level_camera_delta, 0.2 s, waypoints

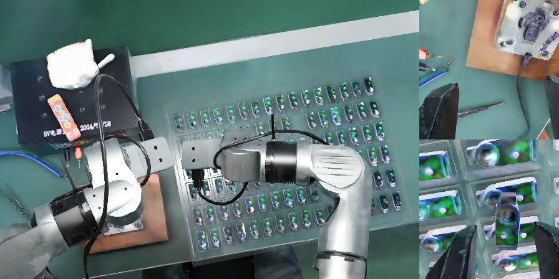R 45 1073 126, 0 100 0, -2 0 100, 28. L -149 937 79, -11 99 -4, 38 0 -92, 40. Camera 1101, 0 99 15, 100 0 0

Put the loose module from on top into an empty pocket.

R502504500499502500501 L500500500500500500499
